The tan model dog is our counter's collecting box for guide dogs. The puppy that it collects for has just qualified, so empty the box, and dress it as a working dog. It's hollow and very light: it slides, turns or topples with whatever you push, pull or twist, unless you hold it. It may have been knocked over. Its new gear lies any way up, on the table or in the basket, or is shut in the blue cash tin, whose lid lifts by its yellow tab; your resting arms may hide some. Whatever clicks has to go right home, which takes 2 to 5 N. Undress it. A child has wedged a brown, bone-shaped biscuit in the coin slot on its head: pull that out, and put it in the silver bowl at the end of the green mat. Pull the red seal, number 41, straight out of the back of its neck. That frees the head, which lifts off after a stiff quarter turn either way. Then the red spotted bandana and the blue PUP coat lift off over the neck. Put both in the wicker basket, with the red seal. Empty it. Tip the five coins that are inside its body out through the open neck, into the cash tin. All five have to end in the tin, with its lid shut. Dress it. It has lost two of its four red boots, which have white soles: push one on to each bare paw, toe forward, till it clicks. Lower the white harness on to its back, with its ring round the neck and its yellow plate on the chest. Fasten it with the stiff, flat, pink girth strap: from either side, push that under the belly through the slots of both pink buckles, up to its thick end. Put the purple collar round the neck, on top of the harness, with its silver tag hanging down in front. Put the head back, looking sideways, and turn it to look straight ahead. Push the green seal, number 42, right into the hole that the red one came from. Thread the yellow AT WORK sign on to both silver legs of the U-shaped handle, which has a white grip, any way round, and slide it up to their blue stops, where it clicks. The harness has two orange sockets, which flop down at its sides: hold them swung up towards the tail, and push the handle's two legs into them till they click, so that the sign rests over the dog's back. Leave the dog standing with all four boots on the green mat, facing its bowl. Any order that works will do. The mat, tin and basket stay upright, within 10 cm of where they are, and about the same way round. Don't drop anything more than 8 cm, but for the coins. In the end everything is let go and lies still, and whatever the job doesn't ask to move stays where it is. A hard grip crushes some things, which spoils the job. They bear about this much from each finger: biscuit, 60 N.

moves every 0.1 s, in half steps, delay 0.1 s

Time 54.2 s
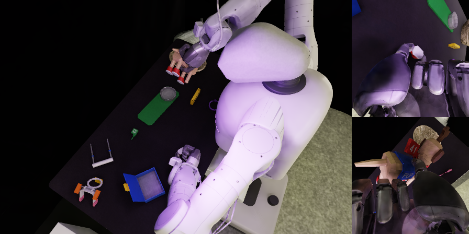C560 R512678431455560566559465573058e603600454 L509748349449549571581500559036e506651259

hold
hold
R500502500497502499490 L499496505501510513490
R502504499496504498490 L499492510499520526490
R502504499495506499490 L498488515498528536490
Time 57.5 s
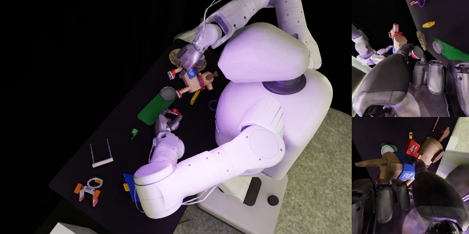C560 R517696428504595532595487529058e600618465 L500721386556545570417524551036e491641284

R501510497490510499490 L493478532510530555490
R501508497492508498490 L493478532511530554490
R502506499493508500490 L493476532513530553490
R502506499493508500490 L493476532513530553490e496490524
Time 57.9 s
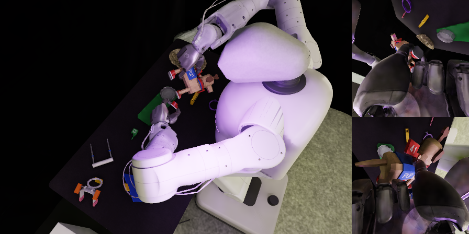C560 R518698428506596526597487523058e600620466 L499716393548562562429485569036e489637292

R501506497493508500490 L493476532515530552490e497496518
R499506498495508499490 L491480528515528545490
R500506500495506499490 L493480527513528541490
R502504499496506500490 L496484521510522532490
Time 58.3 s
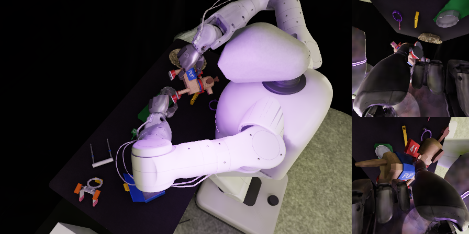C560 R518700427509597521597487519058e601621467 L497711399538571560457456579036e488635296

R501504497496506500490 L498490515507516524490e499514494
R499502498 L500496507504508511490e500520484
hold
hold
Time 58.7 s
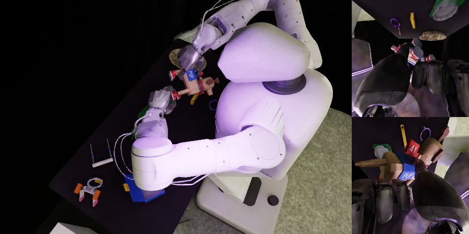C560 R518700427509598520598487516058e601622467 L497709401535572560467450580036e488636297

hold
L503498501500498500490
L505498501502494499490
L505500501502492499490
L507500500501494497490e502522476
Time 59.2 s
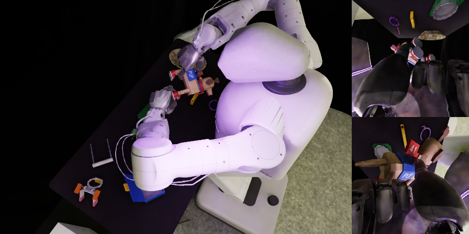C560 R518700427509598519598488516058e601622467 L498709401533572561464449578036e488637296

L505500501e502528473
L503500501
L505500501
L505500501
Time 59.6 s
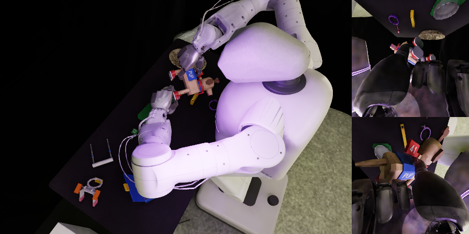C560 R518700427509598519598488516058e601622467 L499709401533571562463449578036e488640293

L507500503e502516487
L507500503e502518485
L505500501
L507500503
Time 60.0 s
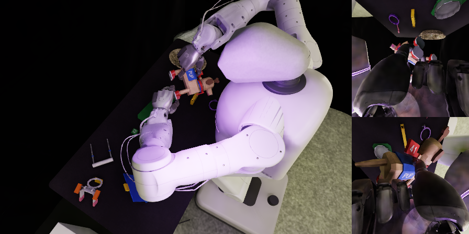C560 R518700427509598519598488516058e601622467 L501709402533571562463449578036e488641292

L507500503
L508500502
L507500503500498500490e503514489
L507498503e502516487
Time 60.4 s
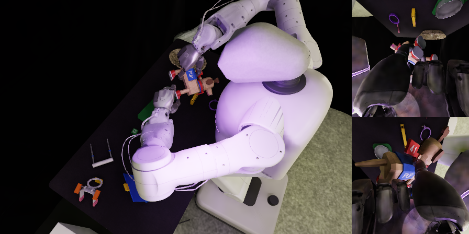C560 R518700427509598519598488516058e601622467 L502709402532571562463449578036e488642292

L505500501
L507500503
L507498503
L507498503
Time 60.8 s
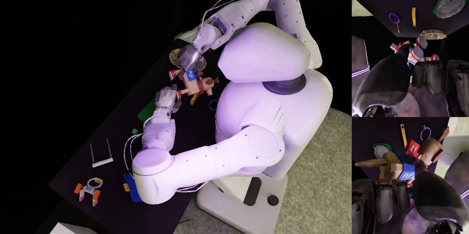C560 R518700427509598519598488516058e601622467 L503709403532571562462450577036e488644291

L507500503
L505500501e502512492
L508500502e502514492
L511498503
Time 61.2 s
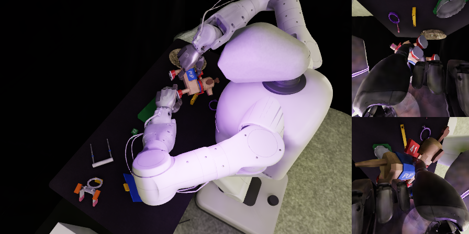C560 R519700427510598520598487516058e601622467 L504709403532571562461450577036e489645290

L508498502
L500500500500500500490
hold
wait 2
L503500501500500500522
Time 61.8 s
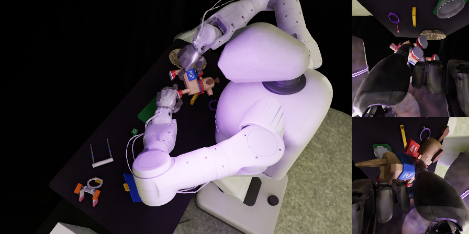C560 R519700427510598519598487516057e601622467 L504709403531572562461450577036e489645290

L503500501500500500522
L502498499500500500513
L499496498
L496496498
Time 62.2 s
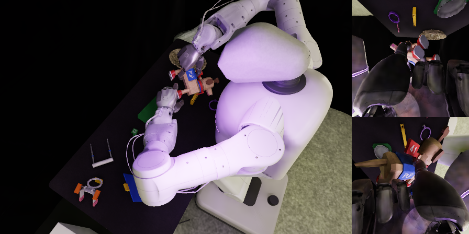C560 R518700427509598519598488516057e601622467 L504709403531572562461450577052e489645289

L497496495
L497496495
L498496497
L499496494
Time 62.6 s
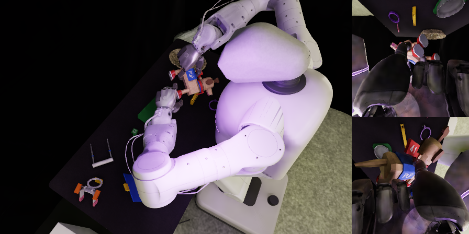C560 R518700427509598519598488516057e601622467 L503708402531572563461450577052e489645288

L499494494e505506485
L497494495e505506485
L496494493
L498494492
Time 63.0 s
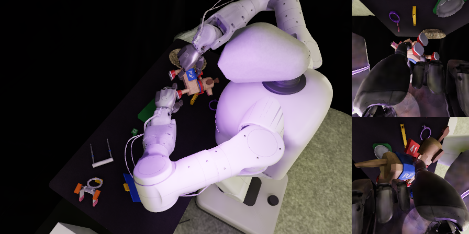C560 R518700427509598519598488516057e601622467 L503707401531572562461450577052e490645286

L497494495
L497496495
L497496495
L497494495
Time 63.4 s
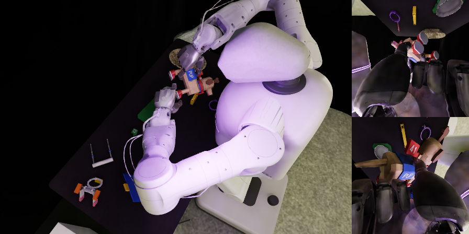C560 R518700427509598519598488516057e601622467 L502705400531572563461450577052e490644284

L499494494
R507484512 L499496494
R513468525 L497498495
R513450530497500499490 L497496495
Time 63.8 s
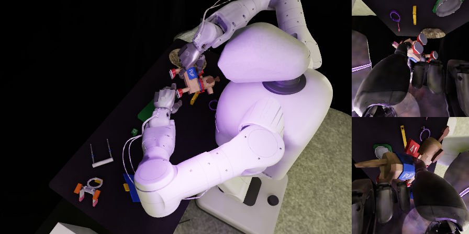C560 R520697430509598519598488516057e604621467 L502704399531571563461450577052e491644283

R514438531496502498490 L498496497
R500426519489506493490 L498498497
R488418503479510489490 L500498496
R479414496477514488490 L500496496
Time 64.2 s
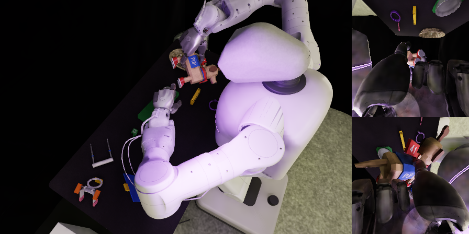C560 R520681434515598510598484513057e608618466 L501703398531571563461450577052e491644282

R476412496473516486490 L498496497
R474434492467516485490
R473456493467516485490
R467474492459522482490
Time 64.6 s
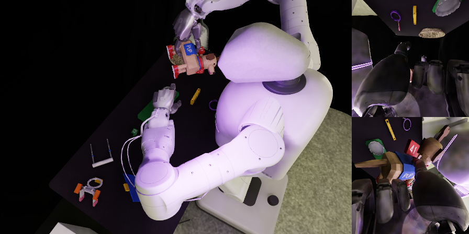C560 R514667432526595484597474505057e603615464 L501703398531572563461450577052e492643281

R457482491451528480490
R455488492448528480490
R456488489448528482490
R457490491447530485490e472512496
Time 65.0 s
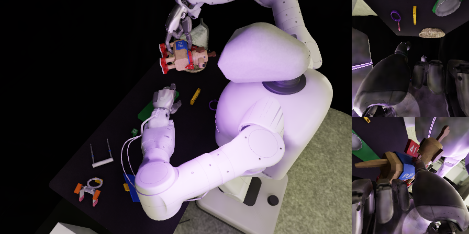C560 R505663430531576443592461497057e595619464 L501703398531572562461450577052e492643281

R457492491448532487490e477512497
R460502491455528492490
R468512493461524493490
R474538495466520494490
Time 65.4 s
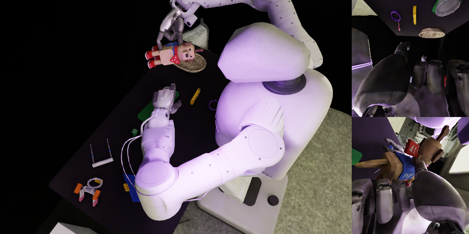C560 R497663428520548415587452493057e590624464 L501703398531572562461450577052e492643281

R475562497471518499490
R479566496476516498490
R482564497478514499490
R486550497483510499490
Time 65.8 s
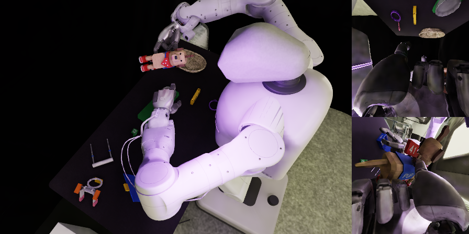C560 R492677427509531405586449492057e588632466 L501703398531572562461450577052e492643281

R491536496487508498490
R495516499494504501490
hold
hold
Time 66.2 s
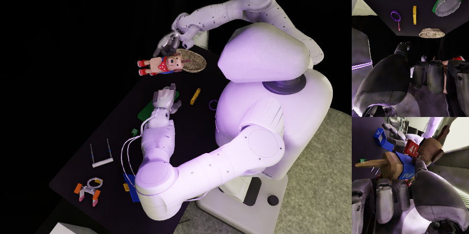C560 R491682427506526404585448492057e587637466 L501703398531572562461450577052e492643281

hold
hold
hold
L494482490500500504500
L487464482502498508500
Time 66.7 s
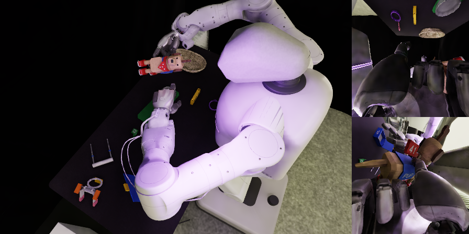C560 R491682427506526404585448492057e587637466 L501701397530572562461449577052e493643279

L481454481502496511500
L478450478500494512500
L481454484502496511505
L485464490501498509505
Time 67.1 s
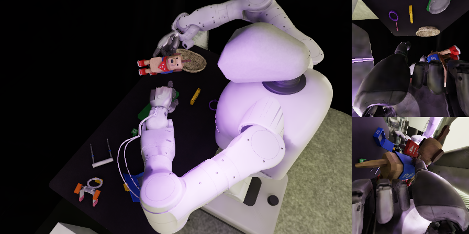C560 R491682427506526404585448492057e587637466 L497692393523574564463446575055e497640272

L489470493500500507508
L489472493500500507506
L486470492501500509500
L486466492499498510500
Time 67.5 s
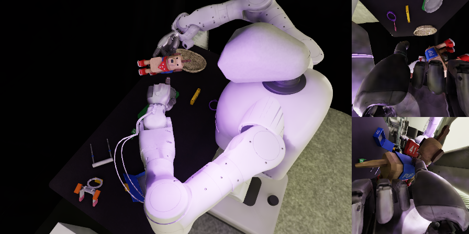C560 R491682427506526404585448492057e587637466 L494685391518575564466444575061e499639268

L486466492498498508506
L486468492500500507506
L489472493500500507507
L489472493500498507505
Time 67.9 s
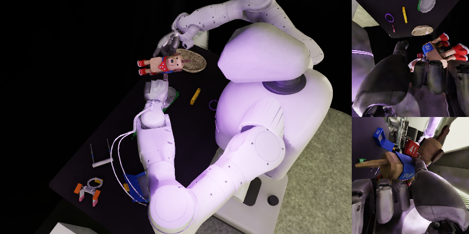C560 R491682427506526404585448492057e587637466 L491679389513577563468443576068e502638265

L486464492501498509506
L482458490500500512500
L484464496497502511505
L486470504496502509500
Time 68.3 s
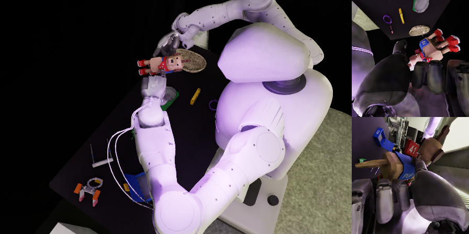C560 R491682427506526404585448492057e587637466 L487671388507578562472442576075e503637264

L487472517493504511505
L483474526491508512500
L486476534492508514500
L484478540494504517500
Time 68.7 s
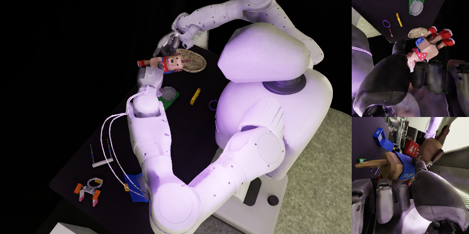C560 R491682427506526404585448492057e587637466 L484665393502582558480444580079e500632269

L482482552499498522500
L483486561504496523500
L488490549504496519500
L491492536504494514500
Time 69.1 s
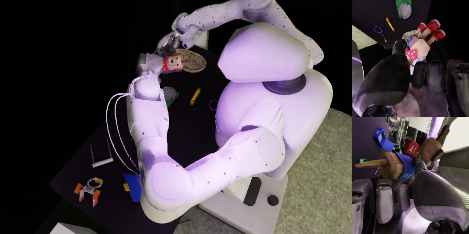C560 R491682427506526404585448492057e587637466 L480662404488580558487441579079e496628277

L497496518502496508500
L501498506
L501500502
hold
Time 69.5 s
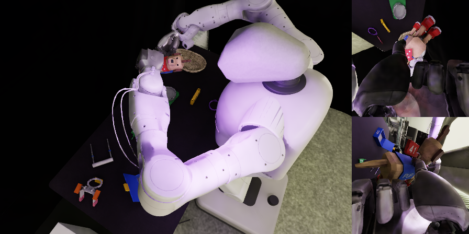C560 R491682427506526404585448492057e587637466 L480662406484579559488439579079e495627280

hold
L500510507503498501500
L500522516
L501526518
L499524517
L498522515
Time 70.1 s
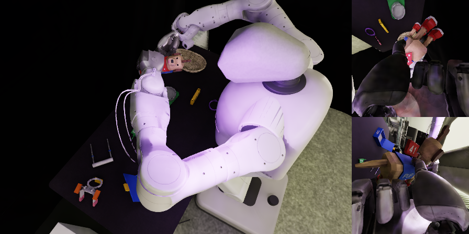C560 R491682427506526404585448492057e587637466 L480666410483579560487438578079e493627283

L497520514
L498510508503500501460
L501502502503500501460
L500500500500500500485
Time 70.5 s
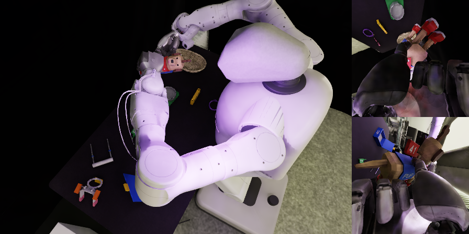C560 R491682427506526404585449492057e587637466 L479669411483578560487438577055e492628285

L501500502500500500487
L503500501500500500487
L500500500500500500487
hold
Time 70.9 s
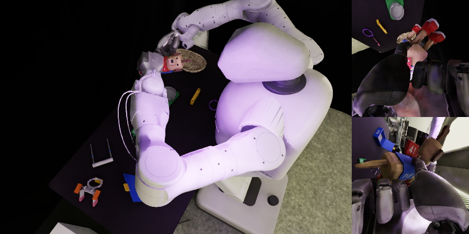C560 R491682427506526404585449492057e587637466 L479669412483578560487438577055e492628285

hold
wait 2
R500500500500500500530
R500500500500500500530
R499498503500500500519 L505514492503494493490
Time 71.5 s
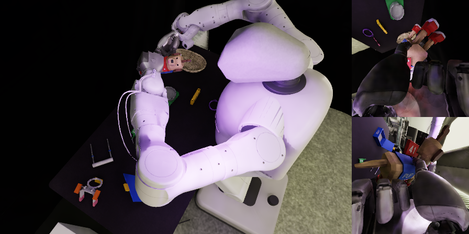C560 R491682427506526404585449492080e587637466 L479669412483578560487438577055e492629285

R500498507 L508528486505490485490
R499498510 L512548477509484476490
R498498513 L515562470512476469490
R499498514 L519580461515470463490
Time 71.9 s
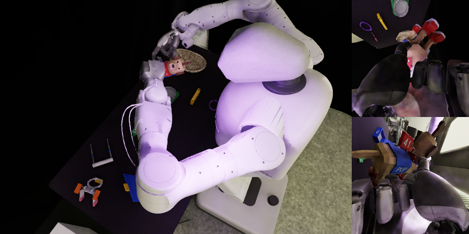C560 R490681429506526404585449492082e586637466 L482679407488576563467437570055e493634281

R500498516 L523590456517466457490
R499498517 L523598453517466455490
R499498517 L523598453519466454490
R499498517 L525600452518464452490
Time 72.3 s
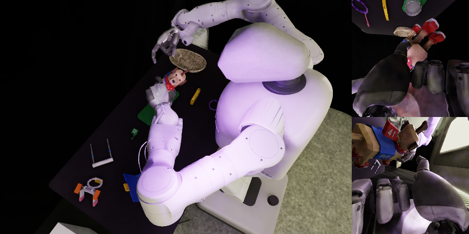C560 R490680432506526404585449492082e586637466 L487699397496569572431446548055e494645277

R499496517 L525598452518464452490
R500498516 L526598454517466455490e514578492
R499498514 L528600453517466455490e531598477
R498498513 L524594455517468457490
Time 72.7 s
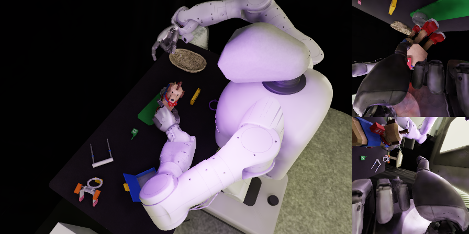C560 R490679435506526404585449492082e586637466 L492721387498560580407470520055e497661275

R500498512 L524588458516470460490
R500500512 L520566467513476467490
R500500512 L515560467510478471490e576572459
R501500509 L513542478508486481490e559552474
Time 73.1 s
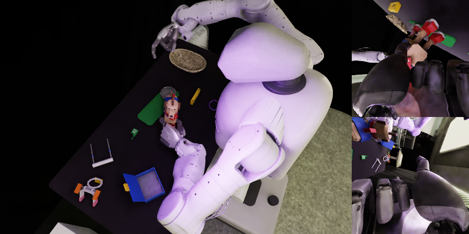C560 R490679438506526404585449492082e585637466 L496736380496552586400495499055e508678269

R501500509 L512532486503490486490
R500500504e504510502 L506514494503494493490
Re505510504
R499504503
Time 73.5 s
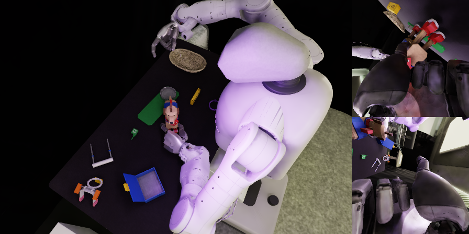C560 R490678438506526404586449492082e585638466 L497740378495550586400501494055e515683266

hold
hold
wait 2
L500510500
L501520497503502501490
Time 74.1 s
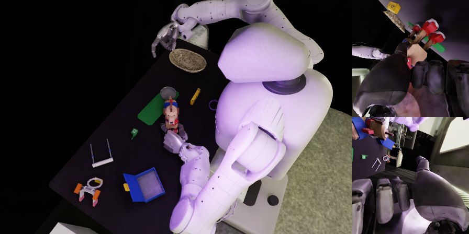C560 R490678439506526404585449492082e585639466 L497741378495550587400500495055e515684266

L502520499
L500516500
L500506500e517512494
Le516508492
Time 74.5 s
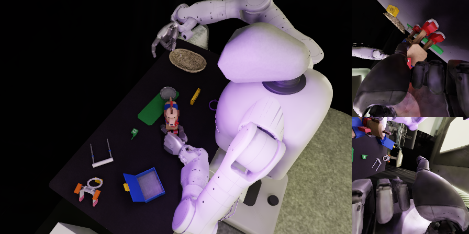C560 R490678439506526404585449492082e585639466 L497744378496549587400500495055e517686266

hold
hold
hold
hold
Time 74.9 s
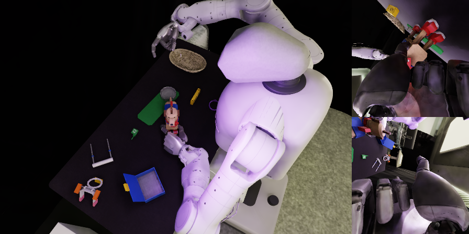C560 R490679439506526404585449492082e585639466 L497744377496549587400500495055e519687266

hold
hold
hold
R504508484500498504500
R506518466502498511500
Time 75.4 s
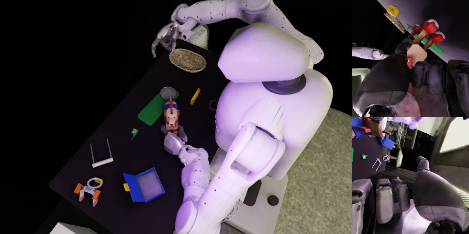C560 R490679437507527404586450492082e586639466 L497744377496549587400500495055e519687266

R505520462501498513500
R506520464501496513500
R504516472502498511492
R504512479500498507492e509522507
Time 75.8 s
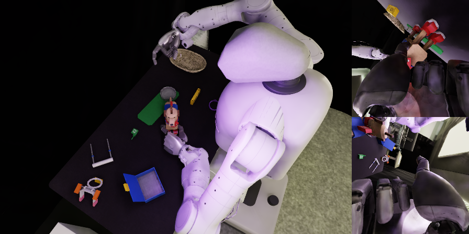C560 R491684430506529404590458493080e587641467 L497744377496549587400500495055e519687266

R503514475501498509500e509528507
R505520469502498511500
R503514475501498509489
R503508482500498507489
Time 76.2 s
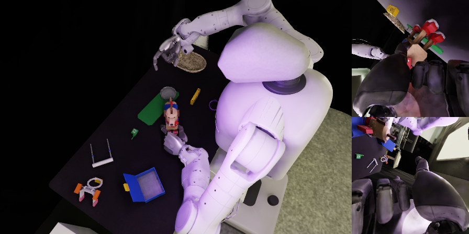C560 R492687424506530405593464494069e589645468 L497744377496549587400500495055e519687266

R503512475501498509500
R504518467500498512500e505528501
R503514475501498509490e505530501
R502510485501498506490
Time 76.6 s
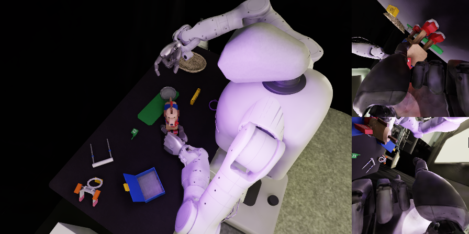C560 R493691418505531405595470496058e589649468 L497744377496549587400500495055e519687266

R503512475501498509500
R504518465500496512500
R504516472501496509490
R503510482501498506490e504524500
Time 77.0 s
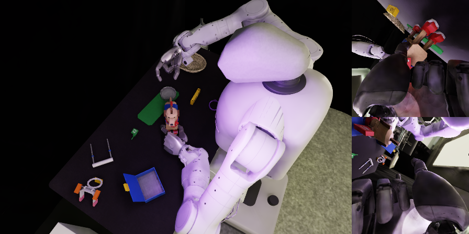C560 R493694413505532405597476498048e589652468 L497744377496549587400500495055e519687266

R503512475501498509500e506532499
R506520466500498512500
R504514472501498509490
R503508482500498507490
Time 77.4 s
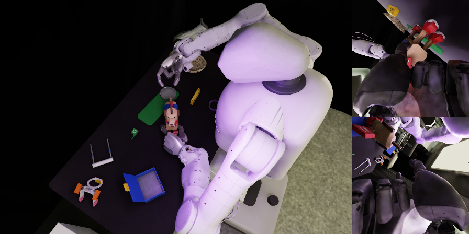C560 R494697407505533406599483499038e589657467 L497744377496549587400500495055e519687266

R502514473501498509500
R506522459501496513500
R509528448501494518500e496542489
R509532441502494520500e495548487
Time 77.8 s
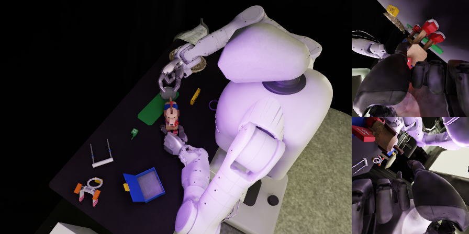C560 R495702399504535406600493502034e587660466 L497744377496549587400500495055e519687266

R506526452502496515500
R504516465500496512500
R501508483499498505500
R501502497
